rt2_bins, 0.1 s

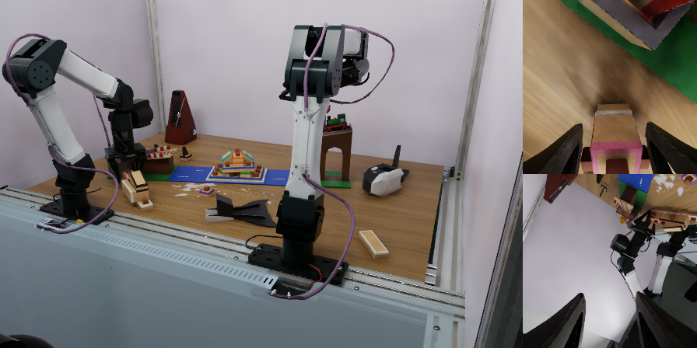R 316 -150 295, 4 95 -32, -86 -13 -50, 40. L 183 284 33, 1 -1 -100, 81 -58 2, 52. Camera -722 -550 503, 85 38 -37, 41 -91 0

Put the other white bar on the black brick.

0 128 128 128 128 128 128 141 128 128 128 128 128 128 104
